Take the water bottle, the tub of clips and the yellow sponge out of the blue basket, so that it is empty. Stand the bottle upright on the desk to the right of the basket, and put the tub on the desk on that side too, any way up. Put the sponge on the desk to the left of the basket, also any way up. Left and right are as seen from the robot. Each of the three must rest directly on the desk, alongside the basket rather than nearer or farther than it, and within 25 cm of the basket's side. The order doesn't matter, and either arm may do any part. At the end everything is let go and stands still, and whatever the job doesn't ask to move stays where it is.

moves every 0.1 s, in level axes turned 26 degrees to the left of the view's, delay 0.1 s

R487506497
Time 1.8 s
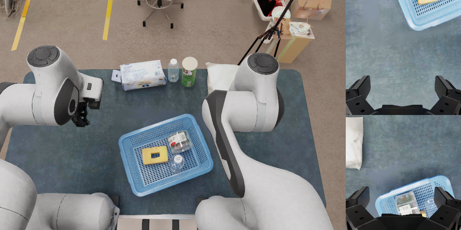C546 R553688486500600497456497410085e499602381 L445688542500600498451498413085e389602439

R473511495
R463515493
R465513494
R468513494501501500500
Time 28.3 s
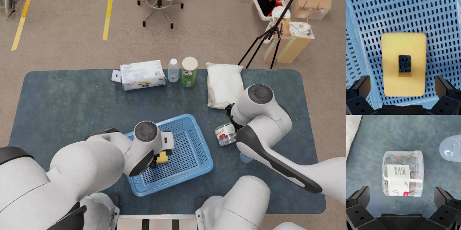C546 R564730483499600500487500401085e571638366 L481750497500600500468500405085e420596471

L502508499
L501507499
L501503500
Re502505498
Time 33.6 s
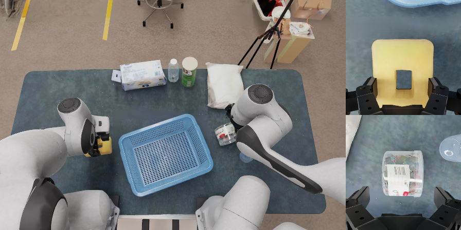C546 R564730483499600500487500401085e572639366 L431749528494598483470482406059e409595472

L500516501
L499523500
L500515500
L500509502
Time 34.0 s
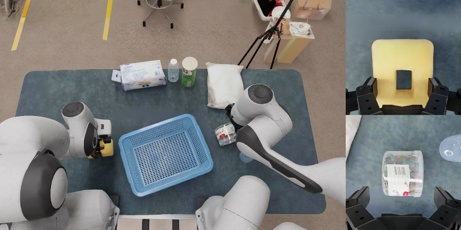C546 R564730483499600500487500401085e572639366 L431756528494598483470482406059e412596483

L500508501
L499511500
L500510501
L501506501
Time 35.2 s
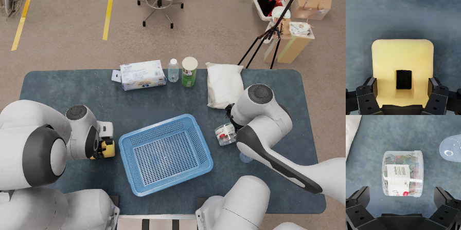C546 R564730483499600500487500401085e572639366 L431762528494598484470483406059e414598494

L500499500500500500526
L500499500500500500526
L500499500499500500526
L500499500500500500520
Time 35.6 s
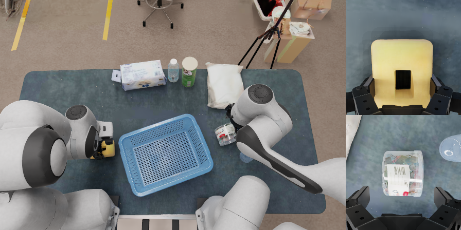C546 R564730483499600500487500401085e572639366 L431762528494598483470482406074e414598491

L500474500500500500511
L500450500
L500438499
L500446497
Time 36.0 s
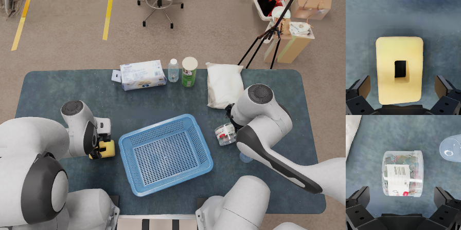C546 R564730483499600500487500401085e572639366 L431745529494599485470483406085e410595475

L501476497
L501493499
L501504500
L501503500
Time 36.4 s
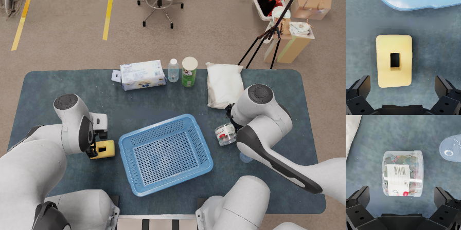C546 R564730483499600500487500401085e572639366 L431740528494598483470482406085e406595459

hold
hold
hold
hold
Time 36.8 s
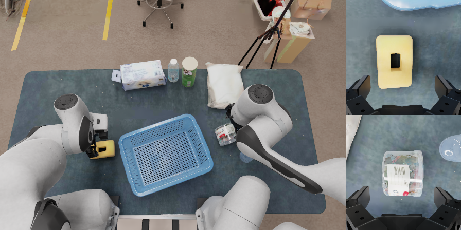C546 R564730483499600500487500401085e572639366 L431740528494598484470482406085e406595460

hold
hold
hold
hold
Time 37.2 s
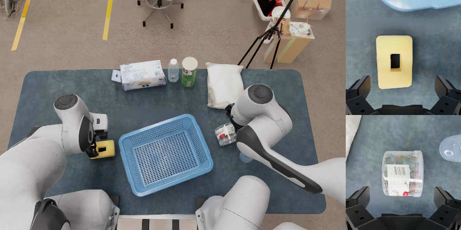C546 R564730483499600500487500401085e572639366 L431740528494598483470482406085e406595460

hold
hold
hold
hold
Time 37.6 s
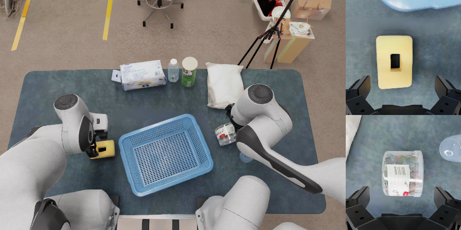C546 R564730483499600500487500401085e572639366 L431740528494598483470482406085e406595460

hold
hold
hold
hold
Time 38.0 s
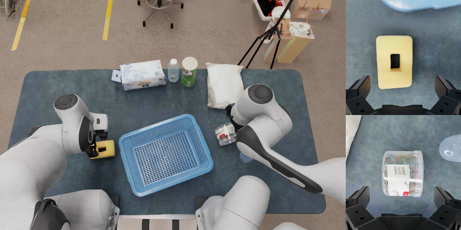C546 R564730483499600500487500401085e572639366 L431740528494598483470482406085e406595460

done
